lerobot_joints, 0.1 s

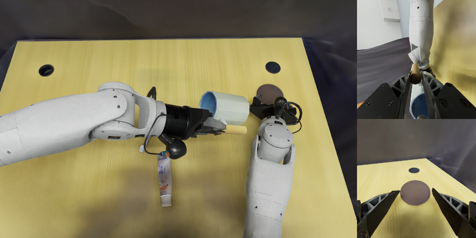R joints -85 -97 107 -87 -8 26 -2, 558 -331 49, 84 -29 -45, -33 -94 0, 82. L joints 3 -41 12 -115 21 -21 -10, 348 -102 266, 5 -89 -45, 12 45 -88, 23. Camera 107 7 818, 44 -1 -90, -2 -100 0
{"right_j1.pos": -85.0, "right_j2.pos": -97.0, "right_j3.pos": 107.3, "right_j4.pos": -87.3, "right_j5.pos": -8.5, "right_j6.pos": 26.4, "right_j7.pos": -2.0, "right_grip.pos": 100, "left_j1.pos": 3.5, "left_j2.pos": -41.2, "left_j3.pos": 12.3, "left_j4.pos": -114.6, "left_j5.pos": 21.5, "left_j6.pos": -20.9, "left_j7.pos": -10.2, "left_grip.pos": 27}

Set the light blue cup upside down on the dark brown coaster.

{"right_j1.pos": -85.0, "right_j2.pos": -97.0, "right_j3.pos": 107.3, "right_j4.pos": -87.3, "right_j5.pos": -8.5, "right_j6.pos": 26.4, "right_j7.pos": -2.0, "right_grip.pos": 100, "left_j1.pos": 3.8, "left_j2.pos": -41.5, "left_j3.pos": 12.1, "left_j4.pos": -113.9, "left_j5.pos": 21.6, "left_j6.pos": -21.4, "left_j7.pos": -10.0, "left_grip.pos": 0}
